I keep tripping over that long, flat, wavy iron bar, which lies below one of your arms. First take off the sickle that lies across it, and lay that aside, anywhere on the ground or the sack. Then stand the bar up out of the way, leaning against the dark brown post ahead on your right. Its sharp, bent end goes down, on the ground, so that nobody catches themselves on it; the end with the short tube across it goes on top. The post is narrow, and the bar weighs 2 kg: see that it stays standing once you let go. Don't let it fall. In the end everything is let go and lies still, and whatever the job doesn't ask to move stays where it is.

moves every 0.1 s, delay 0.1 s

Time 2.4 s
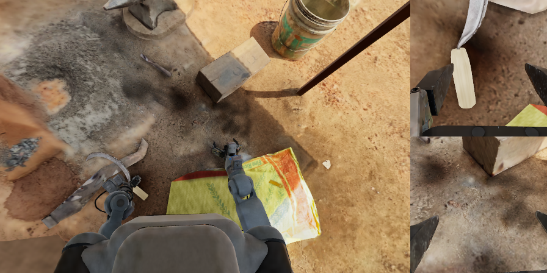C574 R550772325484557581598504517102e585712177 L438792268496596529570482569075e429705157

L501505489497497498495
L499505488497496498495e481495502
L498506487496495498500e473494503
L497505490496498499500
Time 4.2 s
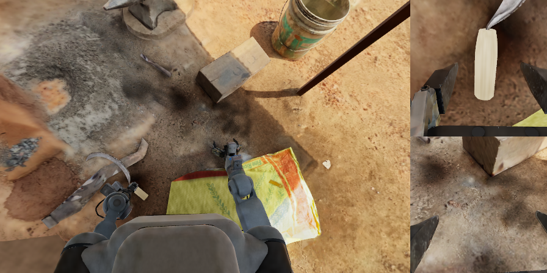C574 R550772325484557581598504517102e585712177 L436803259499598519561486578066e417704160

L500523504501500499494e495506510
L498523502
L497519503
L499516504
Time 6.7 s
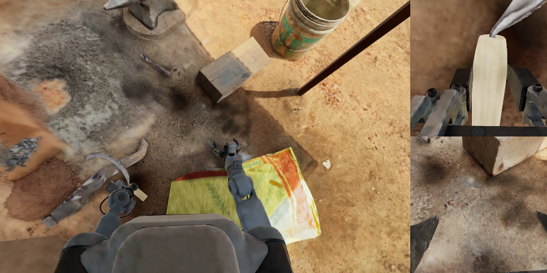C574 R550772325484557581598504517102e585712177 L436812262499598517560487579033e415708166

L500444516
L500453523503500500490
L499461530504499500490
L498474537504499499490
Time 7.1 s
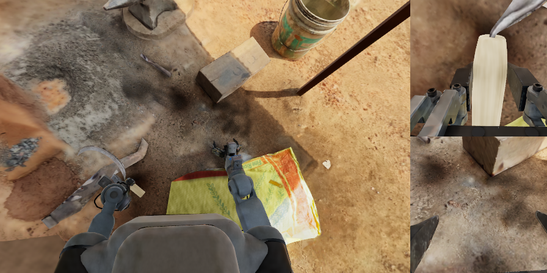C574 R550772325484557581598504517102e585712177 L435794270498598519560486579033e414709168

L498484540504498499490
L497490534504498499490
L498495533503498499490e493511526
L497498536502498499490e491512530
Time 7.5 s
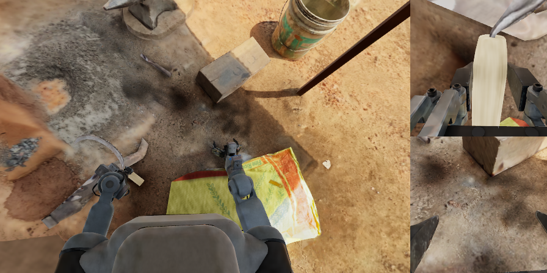C574 R550772325484557581598504517102e585712177 L434790282499597523558482580033e414714176

L496498540503498500490
L498498525
L499499523502499499490
L498499530502499499490e496507525
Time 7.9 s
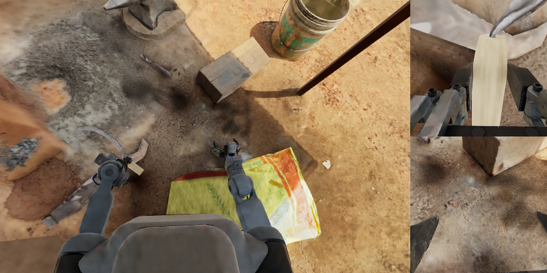C574 R550772325484557581598504517102e585712177 L432790295499597525555480581033e413719188

L497498539503498499490e496508532
L498498525
L498499524502499500490
L498499531502498499490
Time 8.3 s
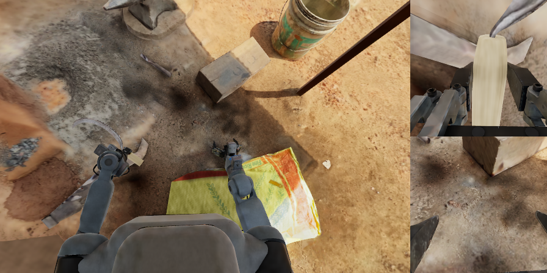C574 R550772325484557581598504517102e585712177 L431790306499596528554477581033e412721197

L497498539503498499490
L499498525
L500499524502499499490
L499500531502498499490e497501526
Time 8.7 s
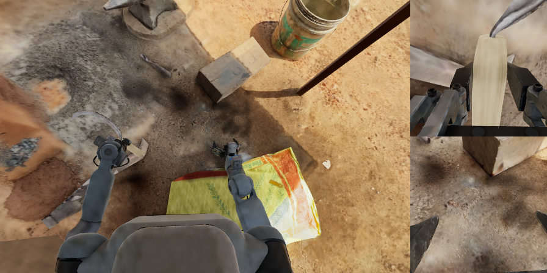C574 R550772325484557581598504517102e585712177 L430789318499595530551475582033e413723206

L498498539503498499490e497501532
L498498525
L498498524502499500490
L498499531502498500490
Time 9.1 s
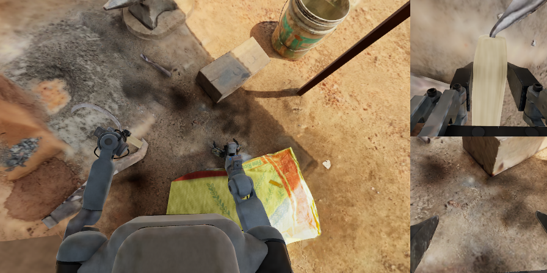C574 R550772325484557581598504517102e585712177 L429789329499595532549472582033e413724216

L497497539503498499490
L499498525
L499499524502499499490
L499500531502498499490
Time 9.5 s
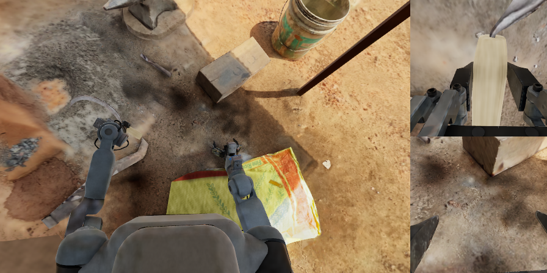C574 R550772325484557581598504517102e585712177 L427789341499594535547470583033e415724225

L497497539503498500490
L498497525e498496520
L499500524502499499490e498495520
L497502531502498499490
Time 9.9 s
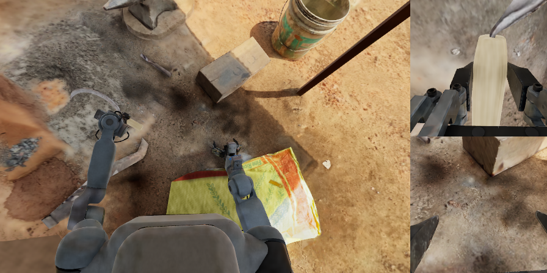C574 R550772325484557581598504517102e585712177 L427789352499593537545467583033e416722235

L496500536502497499490
L499507534
L498516529
L499515519501500500490
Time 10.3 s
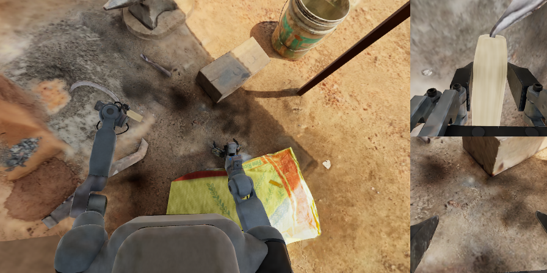C574 R550772325484557581598504517102e585712177 L425792366499592539543465583033e418720244

L499515512
L500515509
L500514508
L501510507
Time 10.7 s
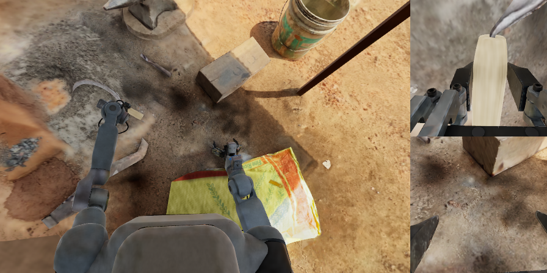C574 R550772325484557581598504517102e585712177 L424799370499592540543464583033e419719249

L501508506
L501507505e496496506
L501506504e495496505
L499504503
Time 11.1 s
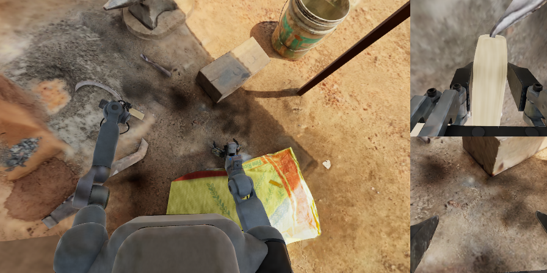C574 R550772325484557581598504517102e585712177 L425803371499592540543464583033e419718251

L499504502
L500504502
L500504501
L500502501500500500528
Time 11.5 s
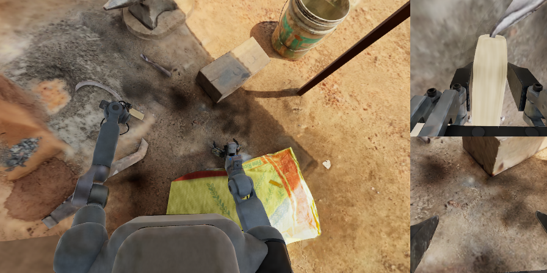C574 R550772325484557581598504517102e585712177 L424804371499592540543464583033e419717251

L501500501500500500528
L502499502500500500524
L502500501500500500508
L502500500
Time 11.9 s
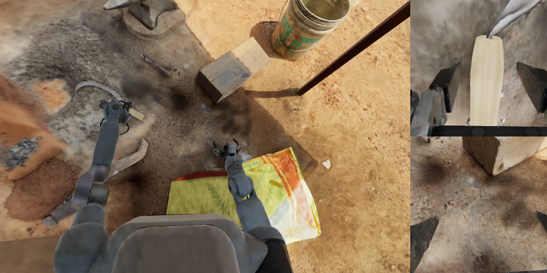C574 R550772325484557581598504517102e585712177 L424804372499592540543464583059e419717252

hold
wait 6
L500478496
L500456493
L497450490502498499508
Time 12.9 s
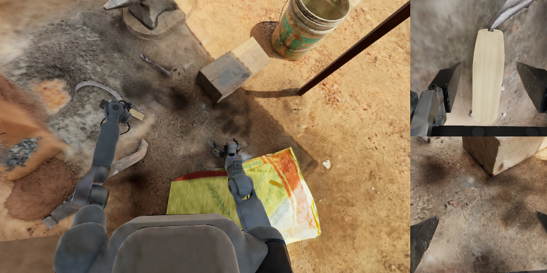C574 R550772325484557581598504517102e585712177 L425797369498592538543466584059e418718249

L494457484503496499508
L491477473502493498509
L489489468502489496505
L489496468501489496500
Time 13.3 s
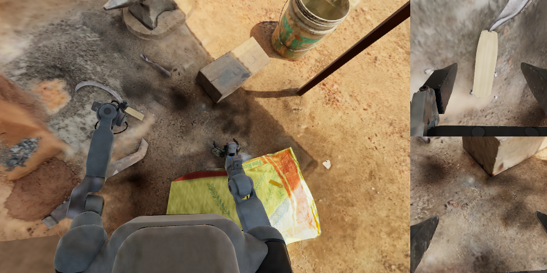C574 R550772325484557581598504517102e585712177 L422786359497591541532462587070e415721238

L488498468501490497505
L487498468501489497505
L486499465501489497500
L492499480501494498500
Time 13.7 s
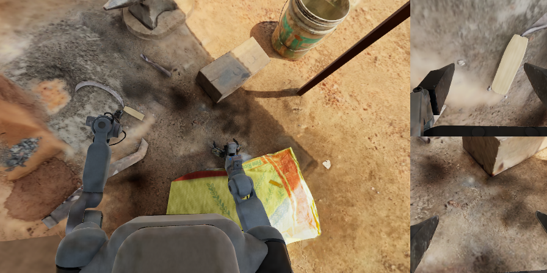C574 R550772325484557581598504517102e585712177 L417786346495591541516460590074e415723225

L492499479500493498505
L489498472501490497505
L488501465501489496500
L493501478500494498500
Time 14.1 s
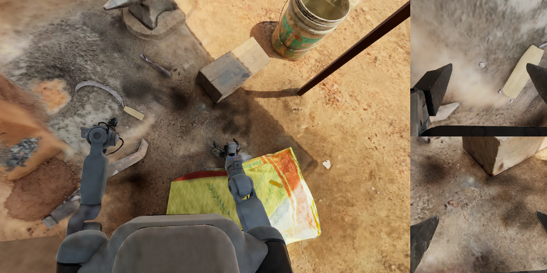C574 R550772325484557581598504517102e585712177 L413786335493591540503460591079e415724215

L493499480501494498500
L490498473501490497500
L488501464500488496500e498496466
L493499479501493498500e494495479
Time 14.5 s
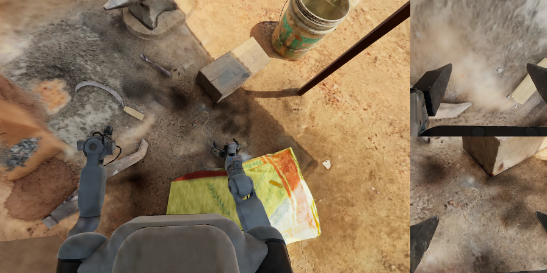C574 R550772325484557581598504517102e585712177 L410786325492591540489459591079e416724204

L490499479501494499508
L489499473501491497508
L487501465501489497506
L493499479501493498500
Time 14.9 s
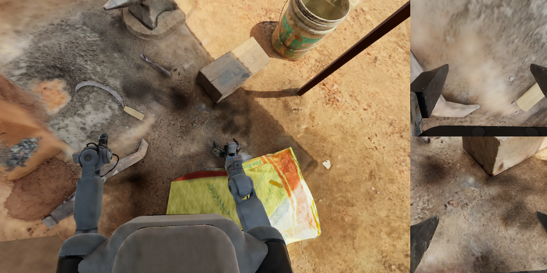C574 R550772325484557581598504517102e585712177 L405786314489591540478459588086e416722194

L493499479500493498505e498493480
L489499473501491497500e498490474
L485501465501490497500
L490500478500493498500
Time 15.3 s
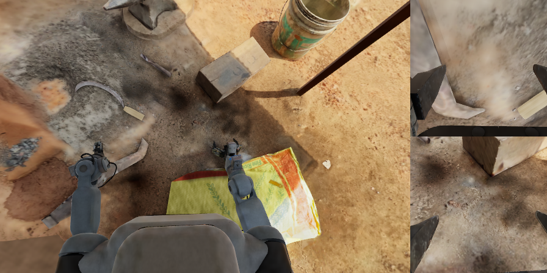C574 R550772325484557581598504517102e585712177 L401786303488591539466459584090e418719184

L492499478500493498500
L490498473501490498500e503488474
L488501464501488497500e503485469
L492500478500494498500
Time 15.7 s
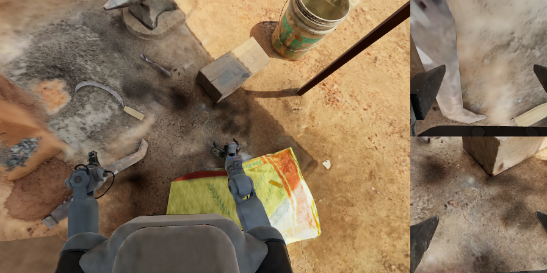C574 R550772325484557581598504517102e585712177 L398786293487591539453460579091e421716174

L491500478500494498508
L489499473501491497508
L486501464500488497506e507482471
L491499479501493499500e495485481
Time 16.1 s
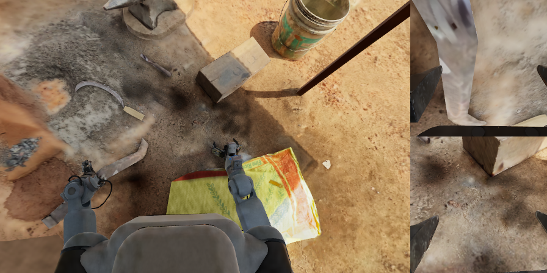C574 R550772325484557581598504517102e585712177 L394787282486592537442462572098e424711166

L491501478500494499500
L489502472501492498500
L487504467500491498500
L491502478500494499500e497485485
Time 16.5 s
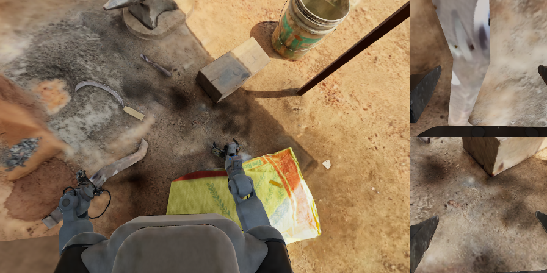C574 R550772325484557581598504517102e585712177 L390788271484592536434463565098e426706158

L493502485501496499500e491485487
L493504484500497499500
L494505483499497499500
L495505487500497500500
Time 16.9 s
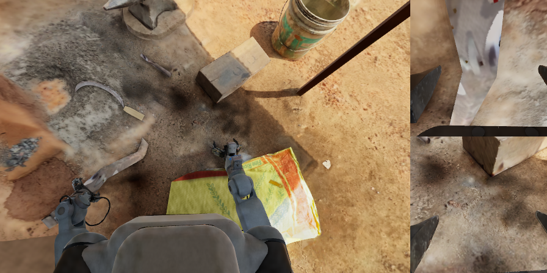C574 R550772325484557581598504517102e585712177 L388789265484592535430464562098e426701153

L495504490e492489492
L497504491500498499500e487488493
L496503491
L497503493
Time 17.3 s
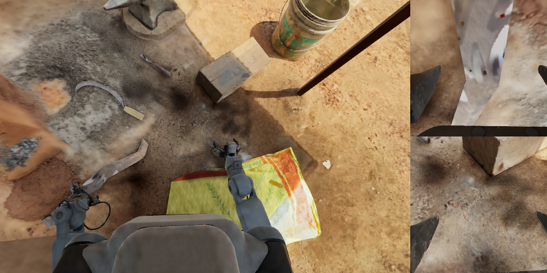C574 R550772325484557581598504517102e585712177 L387790262483592535428464559098e425698151

L496502493500499500500
L496503493500498499500e494492495
L498502496e492493497
L497501498
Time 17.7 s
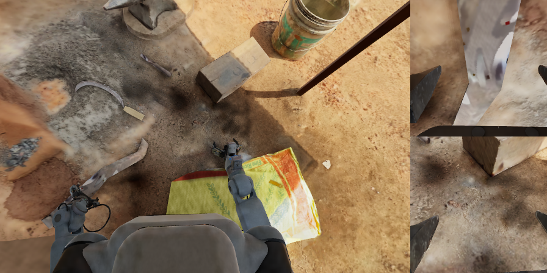C574 R550772325484557581598504517102e585712177 L386791259483592535427465558098e424696149

hold
hold
L496514505
L494527510
L495529512499500500500
